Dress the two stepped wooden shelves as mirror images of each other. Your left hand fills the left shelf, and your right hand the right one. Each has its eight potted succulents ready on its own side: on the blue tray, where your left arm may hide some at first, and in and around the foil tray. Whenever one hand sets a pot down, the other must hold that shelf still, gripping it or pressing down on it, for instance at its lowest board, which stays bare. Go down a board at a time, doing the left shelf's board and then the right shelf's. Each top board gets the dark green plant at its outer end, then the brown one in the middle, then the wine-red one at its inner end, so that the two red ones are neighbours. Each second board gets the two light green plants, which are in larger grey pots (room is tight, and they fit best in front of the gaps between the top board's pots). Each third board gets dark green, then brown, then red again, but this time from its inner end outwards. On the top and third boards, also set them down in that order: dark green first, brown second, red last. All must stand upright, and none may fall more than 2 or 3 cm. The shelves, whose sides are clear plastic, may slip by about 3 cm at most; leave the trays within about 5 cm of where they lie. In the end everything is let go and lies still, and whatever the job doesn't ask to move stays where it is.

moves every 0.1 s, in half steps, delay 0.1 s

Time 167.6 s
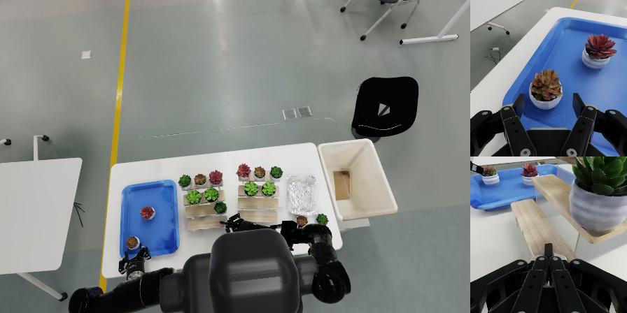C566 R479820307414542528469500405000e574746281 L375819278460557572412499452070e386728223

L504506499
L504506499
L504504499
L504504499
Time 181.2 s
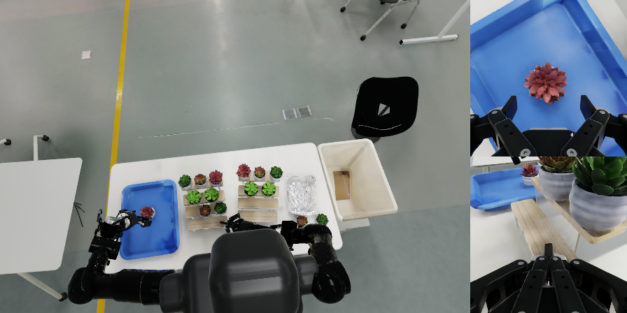C566 R479820307414542528469500405000e574746281 L384816315513594532408500539088e382723242

L500522506e501498526
L501518504
L500514503
L501510502
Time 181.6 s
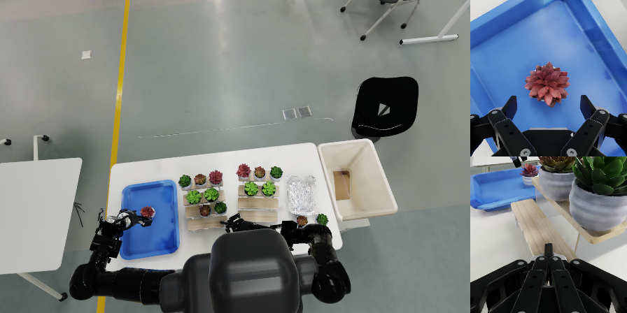C566 R479820307414542528469500405000e574746281 L383819316513594532408500540088e383723245

L501506502
L501506502
L503504500
hold
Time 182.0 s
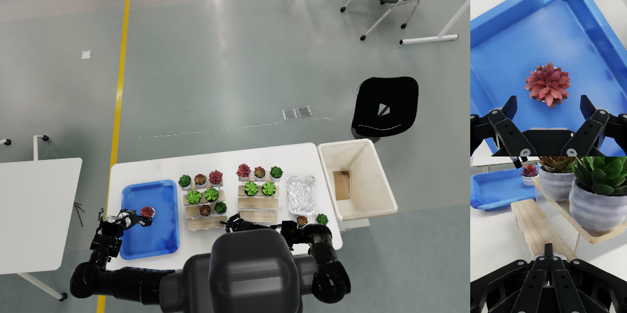C566 R479820307414542528469500405000e574746281 L383819316513594532408500540088e383723246

hold
hold
hold
hold
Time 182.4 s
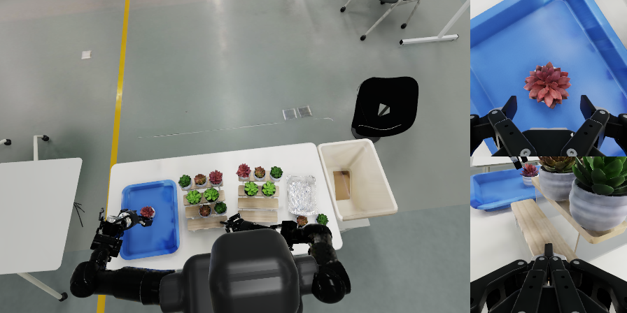C566 R479820307414542528469500405000e574746281 L384820316513594532408499540088e383723246

hold
L502516506
L503532510
L505548515
L504558517
L506556516
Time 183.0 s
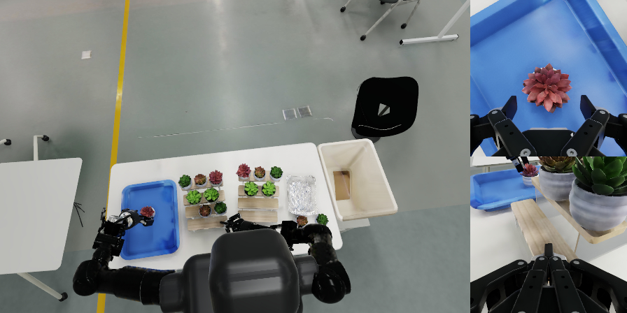C566 R479820307414542528469500405000e574746281 L384823317513594532408500540088e384726248

L505552515
L505544512e519526534
L503538510e516518531
L502530509
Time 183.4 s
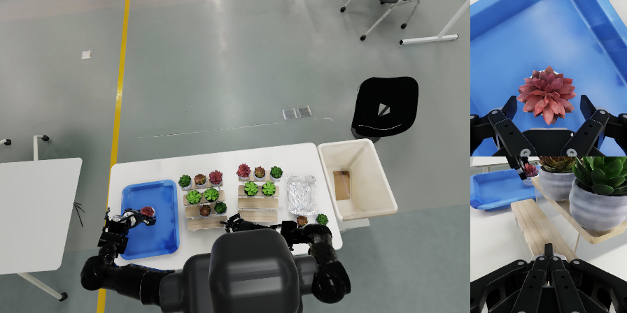C566 R479820307414542528469500405000e574746281 L385829319514594531408500540088e386730251

L499522508
L500516506
L498510504
L498506504498500501469
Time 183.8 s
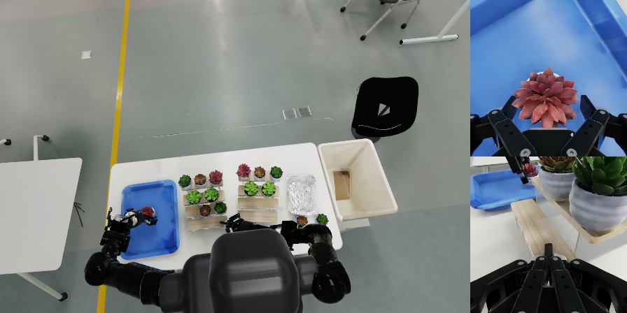C566 R479820307414542528469500405000e574746281 L386831319514594531408500540088e387731253

L497504503498500501469
L497502503498500501480
L497500500500500500492
L499500498500500500492
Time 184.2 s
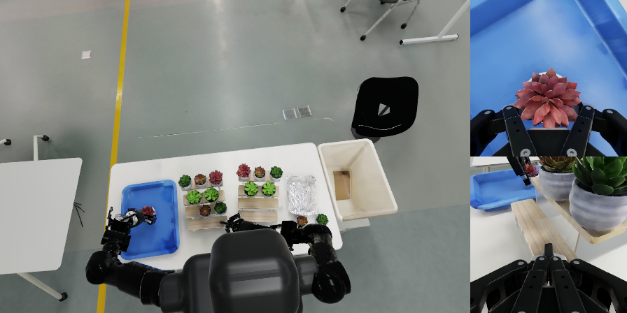C566 R479820307414542528469500405000e574746281 L385832320513594531408499540066e388732254

L500500497500500500492
L500486497
L500470497500500500486
L512450495
L520434493
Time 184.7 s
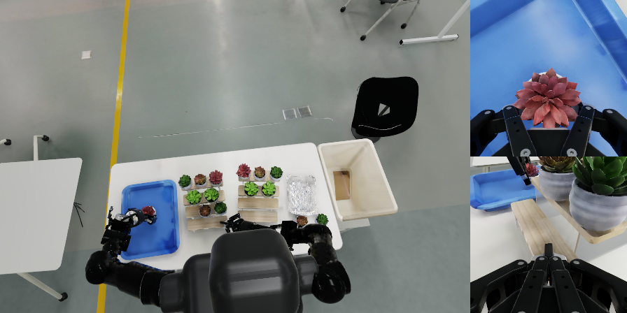C566 R479820307414542528469500405000e574746281 L386831320514594531409500540066e387731253

L549422487500502500490
L575416480
L594418475498504501490
L603422472498506501490e477440470
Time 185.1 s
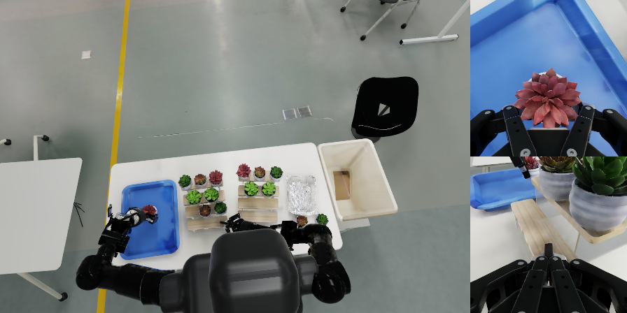C566 R479820307414542528469500405000e574746281 L392822319514594531409500541066e384725250

L607428471498506501490e480442477
L610432469498506501490
L613436466498508501490
L612438467498508501490
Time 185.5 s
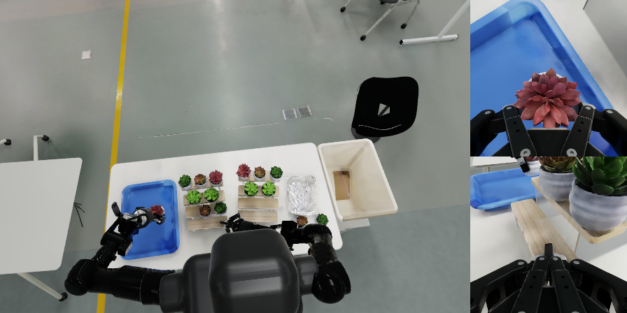C566 R479820307414542528469500405000e574746281 L403816317514594531409500542066e382721247

L615440468498508501490
L616440469501506502490e495472510
L616442472501506502490e497476518
L613446472501506502490
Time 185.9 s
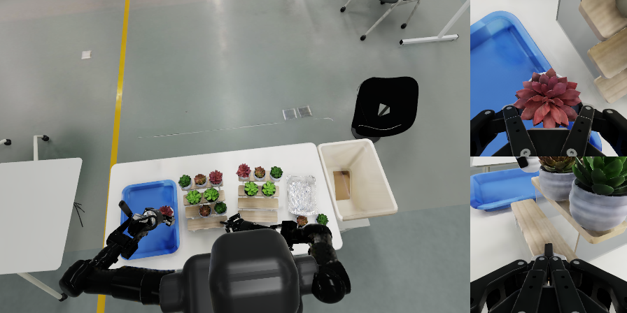C566 R479820307414542528469500405000e574746281 L418808314515594531411500545066e382718247

L604454471498506501490
L594460475498506501490
L582468479e504492536
L571478487e507494542
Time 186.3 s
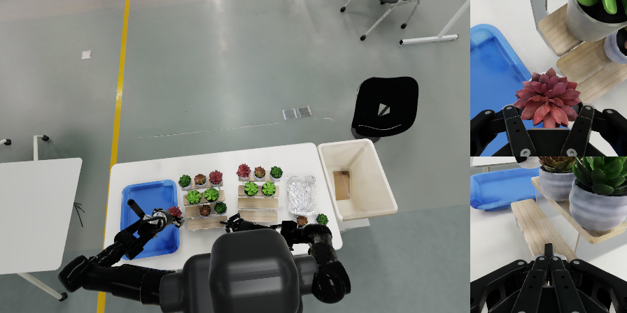C566 R479820307414542528469500405000e574746281 L429804312515594530411500546066e382717250

L560486493
L551492498
L543496500
L533498501e507488536
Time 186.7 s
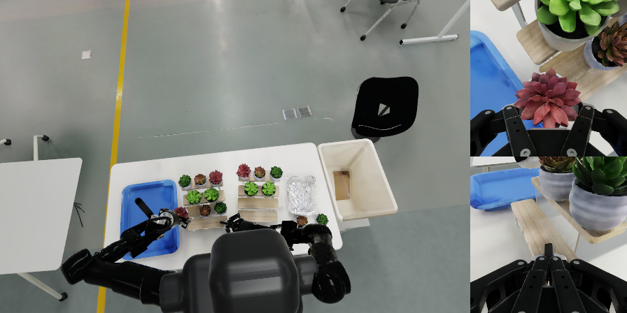C566 R479820307414542528469500405000e574746281 L435803311515594530412500547066e383717255

L525500502e507484536
L520504504
L515506505
L514508507
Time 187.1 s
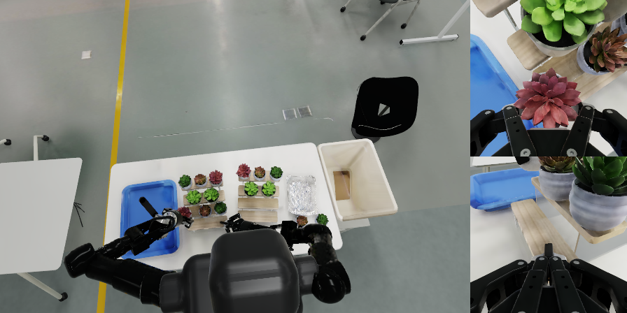C566 R479820307414542528469500405000e574746281 L438803312516594529412500547066e383717258

L511510509e509484535
L509508508e509478535
L505504506
L504502505
